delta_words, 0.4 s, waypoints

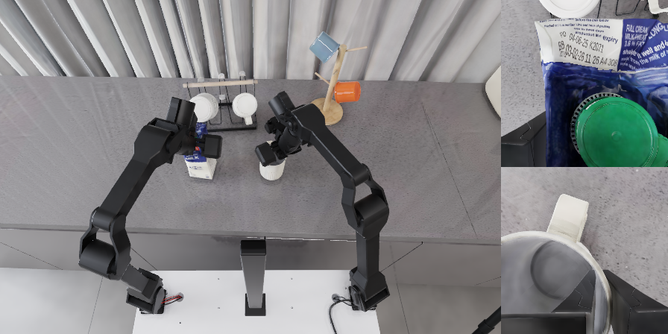R 84 778 535, -14 96 25, 89 1 46, 4. L -176 703 519, 9 81 58, 99 0 -16, 57. Camera 870, -2 85 53, 100 2 0

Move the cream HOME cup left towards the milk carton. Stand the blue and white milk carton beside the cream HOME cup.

R left 19 down 3 ccw 1 close 3 L right 26 down 3 cw 2 close 3
